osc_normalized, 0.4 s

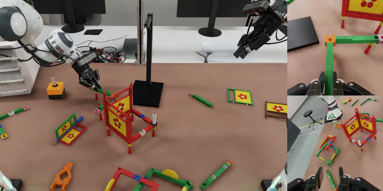R 313 -357 409, -41 66 -62, 90 18 -40, 30. L 577 230 78, -35 -61 -71, -87 49 0, 16. Camera -502 0 817, 81 -1 -59, 0 -100 1

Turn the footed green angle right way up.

[0.000, 0.000, 0.000, 0.000, 0.000, 0.000, 0.29, 0.005, -0.001, -0.002, 0.004, -0.007, -0.007, 0.30]
